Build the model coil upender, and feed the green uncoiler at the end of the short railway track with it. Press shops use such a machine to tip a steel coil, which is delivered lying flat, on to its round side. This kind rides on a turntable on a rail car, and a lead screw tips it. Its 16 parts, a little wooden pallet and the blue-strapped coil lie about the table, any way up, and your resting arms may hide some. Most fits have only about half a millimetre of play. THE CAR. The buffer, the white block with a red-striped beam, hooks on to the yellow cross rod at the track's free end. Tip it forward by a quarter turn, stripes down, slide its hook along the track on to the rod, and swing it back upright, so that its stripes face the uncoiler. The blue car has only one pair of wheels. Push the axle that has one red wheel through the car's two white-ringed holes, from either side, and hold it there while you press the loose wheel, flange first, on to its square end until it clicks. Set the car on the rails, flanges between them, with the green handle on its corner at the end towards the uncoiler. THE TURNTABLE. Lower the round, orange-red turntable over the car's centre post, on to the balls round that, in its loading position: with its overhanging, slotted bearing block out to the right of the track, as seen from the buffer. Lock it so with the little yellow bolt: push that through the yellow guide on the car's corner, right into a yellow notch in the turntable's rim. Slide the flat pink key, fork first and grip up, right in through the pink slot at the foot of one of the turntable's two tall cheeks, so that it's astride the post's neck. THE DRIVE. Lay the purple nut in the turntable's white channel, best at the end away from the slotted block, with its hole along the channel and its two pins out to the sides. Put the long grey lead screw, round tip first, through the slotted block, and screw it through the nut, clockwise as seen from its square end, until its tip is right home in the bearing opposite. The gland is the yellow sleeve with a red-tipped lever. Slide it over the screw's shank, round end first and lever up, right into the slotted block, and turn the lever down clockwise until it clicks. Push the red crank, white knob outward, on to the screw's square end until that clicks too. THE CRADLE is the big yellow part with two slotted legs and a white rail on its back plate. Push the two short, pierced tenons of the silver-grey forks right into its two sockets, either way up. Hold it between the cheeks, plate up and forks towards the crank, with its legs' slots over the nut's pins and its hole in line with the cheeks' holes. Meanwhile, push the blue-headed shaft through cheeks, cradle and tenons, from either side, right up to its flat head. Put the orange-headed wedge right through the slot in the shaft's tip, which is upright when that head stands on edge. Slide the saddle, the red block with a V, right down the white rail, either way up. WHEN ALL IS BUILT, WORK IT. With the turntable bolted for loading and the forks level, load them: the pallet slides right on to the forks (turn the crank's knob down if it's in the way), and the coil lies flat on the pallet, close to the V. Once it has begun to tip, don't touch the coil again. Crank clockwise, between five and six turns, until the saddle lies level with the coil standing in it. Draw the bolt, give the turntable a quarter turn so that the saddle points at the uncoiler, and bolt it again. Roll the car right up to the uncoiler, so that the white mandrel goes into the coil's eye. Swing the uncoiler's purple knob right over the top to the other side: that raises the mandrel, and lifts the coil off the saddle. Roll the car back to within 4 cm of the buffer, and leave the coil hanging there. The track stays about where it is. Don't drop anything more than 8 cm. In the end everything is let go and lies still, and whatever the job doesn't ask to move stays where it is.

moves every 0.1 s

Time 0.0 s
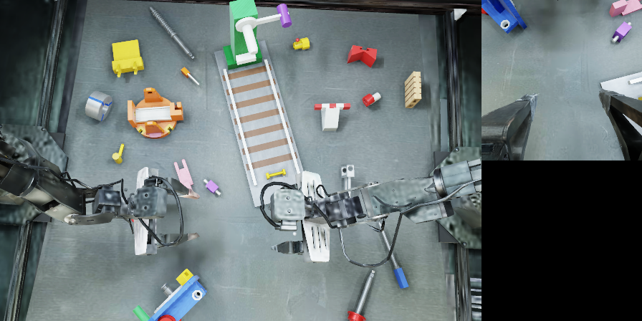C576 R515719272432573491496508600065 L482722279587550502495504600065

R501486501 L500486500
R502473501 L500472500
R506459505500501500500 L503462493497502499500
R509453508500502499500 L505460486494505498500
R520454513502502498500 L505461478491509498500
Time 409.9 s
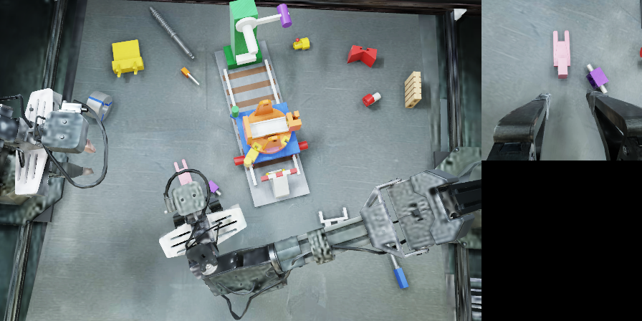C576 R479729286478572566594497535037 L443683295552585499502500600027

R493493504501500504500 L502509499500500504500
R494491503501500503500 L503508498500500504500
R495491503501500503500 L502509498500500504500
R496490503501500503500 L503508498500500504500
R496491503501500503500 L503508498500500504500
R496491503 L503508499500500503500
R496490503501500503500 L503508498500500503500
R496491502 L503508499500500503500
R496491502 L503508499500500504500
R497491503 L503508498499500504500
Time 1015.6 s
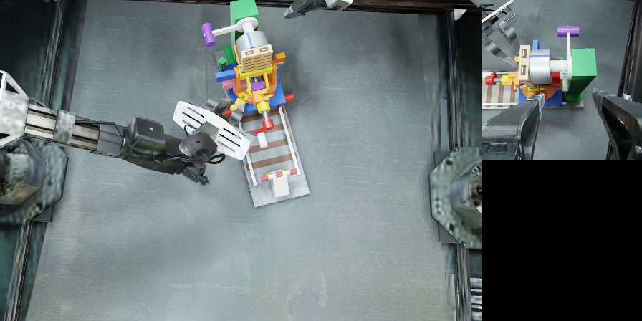C576 R518679364430569482474499597050 L499718333538568562586498449012

R532508507497502508500
R521505505498502505500
R517505504498502505500
R514505502498501505500
R515505503498501505500
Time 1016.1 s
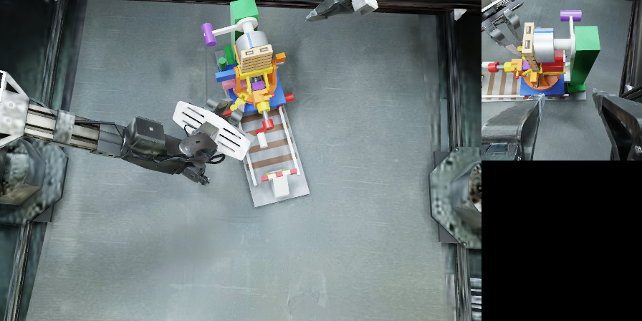C576 R527683365425563481475499597050 L499718333538568562586498449012

R514504504499502504500
R511504503499502503500
R509503502499501503500
R508503502499501503500
R509503503499501502500
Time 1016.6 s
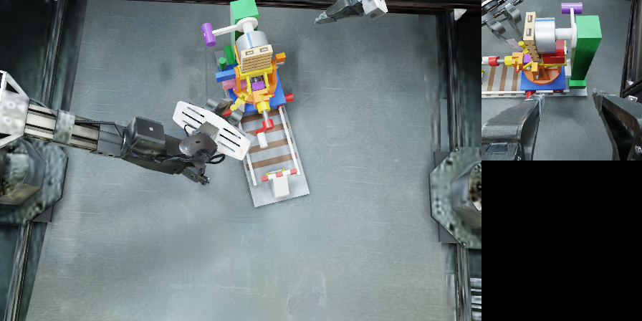C576 R531685366423561481475499597050 L499718333538568562586498449012

R509502502498501502500
R507502502
R504501502
R502499502
R502499502
R502498502
R501499502
R502498502
R502499502
R502499502
R502499503
R501498502
R502498503
R501498503
R502498503
R502499502
R501498502
R502498503
R502498503
R502498503
R501498503
R502498503
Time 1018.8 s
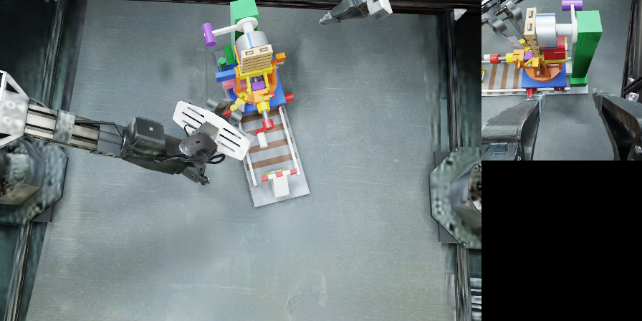C576 R533686366422560480475500597050 L499718333538568562586498449012

R501499502
hold
R501499502
hold
L501500500
L501500501
L502500499
L502500497
L503500494
L505500490
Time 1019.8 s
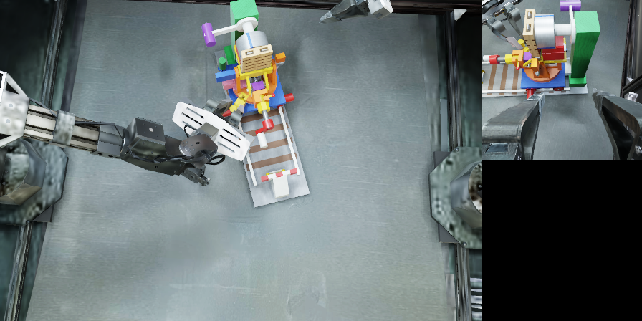C576 R533685366422559481476500597050 L499718333538568563586498449012

L507501486
L509500482
L510500476
L511500473
L512500471
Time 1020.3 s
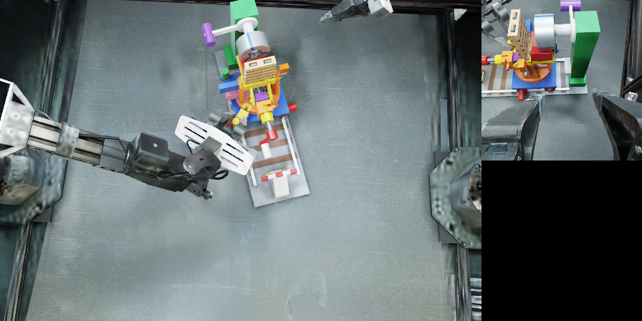C576 R533685366422559481476500597050 L501718326537568563586499450012

L513500470
L513501469
L513501468
L511501474
L512500473
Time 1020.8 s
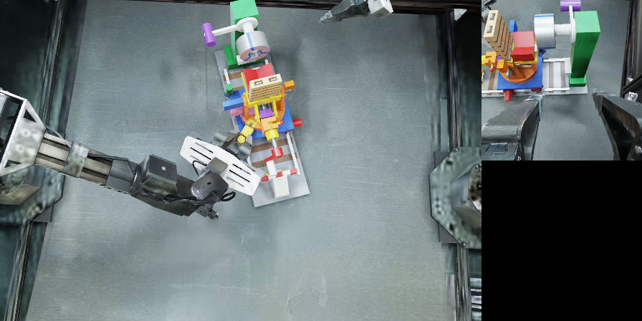C576 R533685366422559481476500597050 L503719317536568564587500451012

L511500474
L511500476
L511500473499503498500
L513500470499504497500
L513500468498505497500
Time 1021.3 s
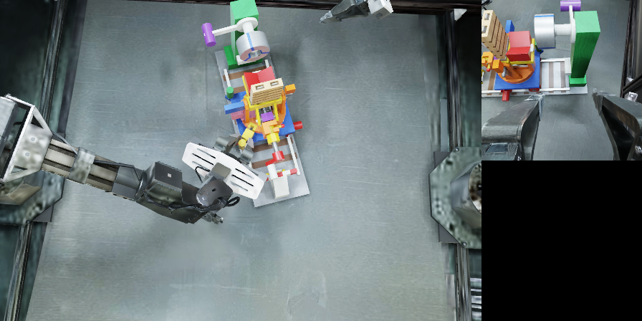C576 R533685366422559481476500597050 L503719316533567566589501454012

L513500467498506498500
L513500466498506498500
L512499470499505498500
L509500480499503499500
L507499488
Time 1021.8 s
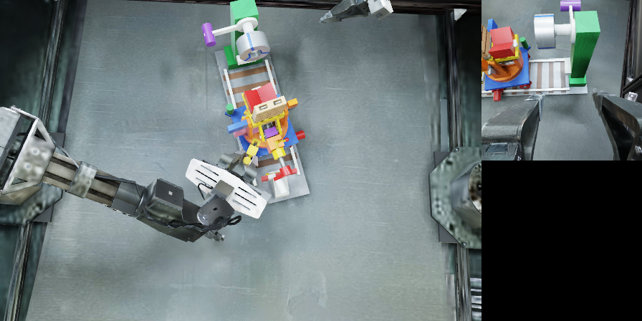C576 R533685366422559481476500597050 L506719308537568563587499451012

L506499491
L506499491
L506499491
L506499491
L505500492
L505499491
L505499492
L505499492
L505499492
L505499492
L504499493
L505499492
L505499492
L505500492
L504500492
L505500492500502499495
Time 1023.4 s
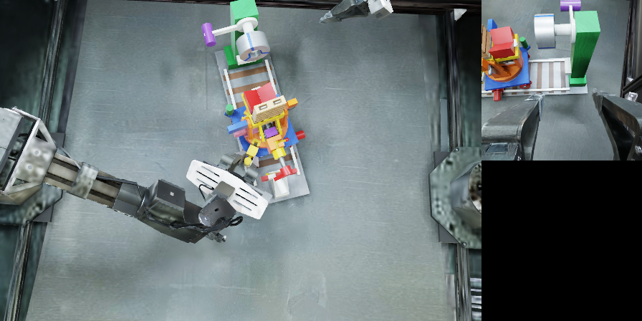C576 R533685366422559481476500597050 L506719307536568564587499451012

L505499492
L505499493
L505499492500502499504
L505499492
L504500492500504499490
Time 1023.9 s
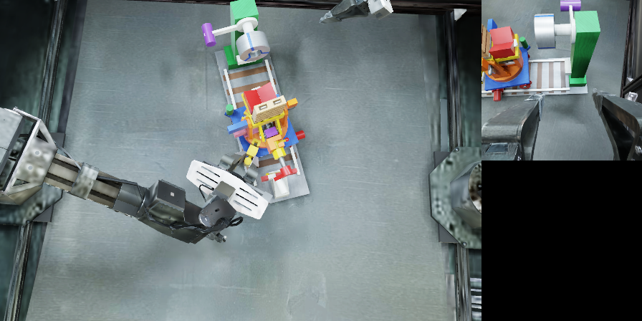C576 R533685366422559481476500597050 L506719307536568564587499451012

L504499492500505498490
L503500492500507499504
L502500492499507499500
L501500492499508499500
L501500492499508499500
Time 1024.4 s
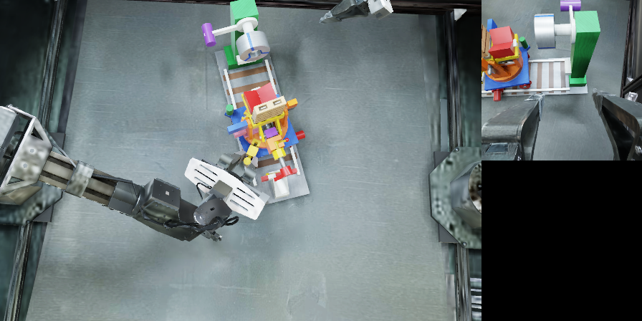C576 R533685366422559481476500597050 L506719307540568562585498447012

L501501492499508500500
L500501492499507500490
L500501494500505500490
L500501494500504500504
L500500495
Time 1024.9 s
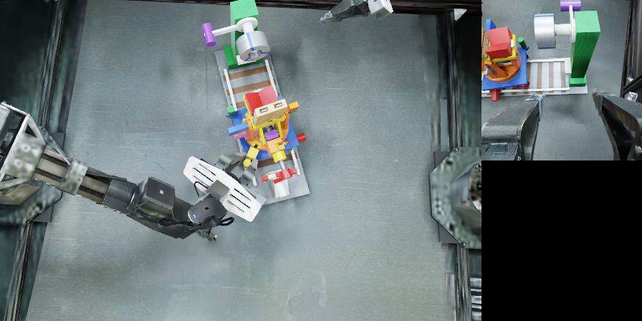C576 R533685366422559481476500597050 L506719306543568559582498443012

L500500495
L500500495500502500490
L499501495
L500500495500502500504
L500500495
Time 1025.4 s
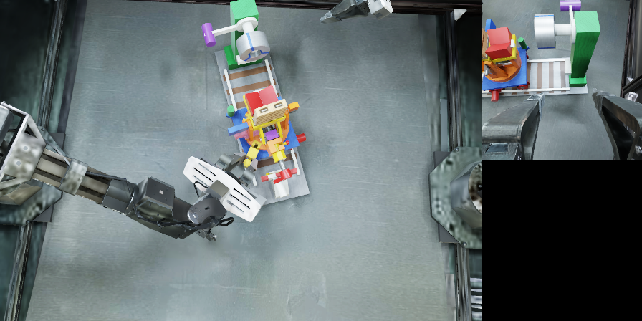C576 R533685366422559481476500597050 L506719306544568559582498442012

L500500495
L500500495500502500490
L500500495
L499501496499502500504
L500500495
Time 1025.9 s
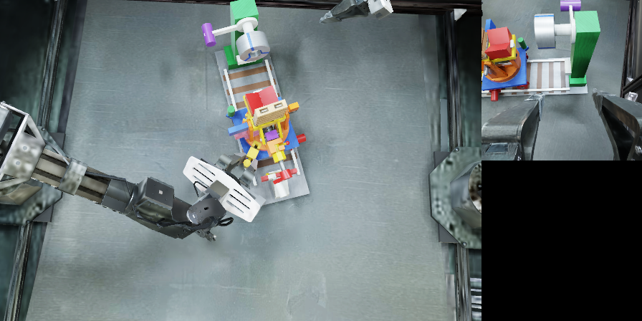C576 R533685366422559481476500597050 L506719306544568559581498442012

L500500496
L499501497500501501490
L500501497
L500501497500501500504
L499501498
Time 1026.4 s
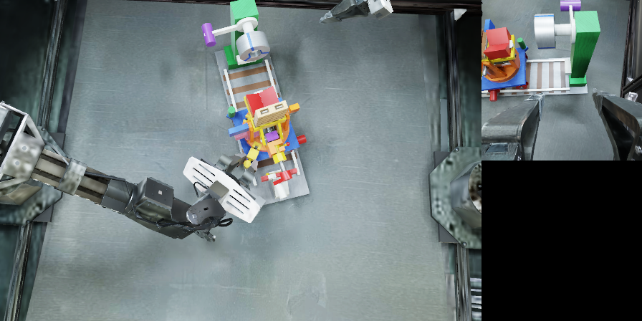C576 R533685366422559481476500597050 L506719306544568559581498441012

L499501497
L499501497500501500490
L500500497
L500501497500501500504
L499501498
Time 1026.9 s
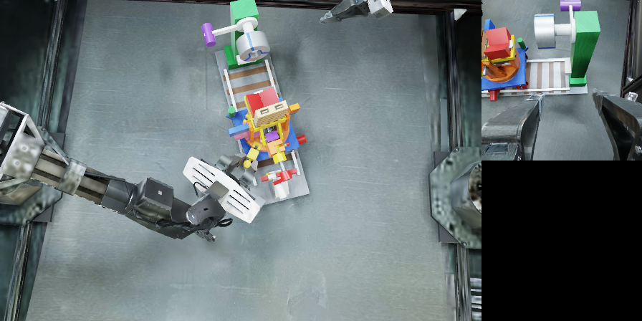C576 R533685366422559481476500597050 L506719306545568559581498441012

L499501497500501501490
L500500497
L499501497499502500504
L499500496500504500500
L499500496500505500490
